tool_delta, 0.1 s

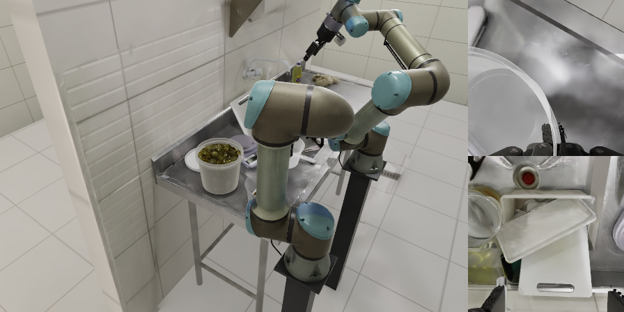R 345 532 1515, -38 88 28, -57 2 -82, 88. L 223 831 1145, 1 99 15, -7 15 -99, 4. Camera 951, 0 58 81, 100 0 0

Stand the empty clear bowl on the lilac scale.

L455465489500500500496
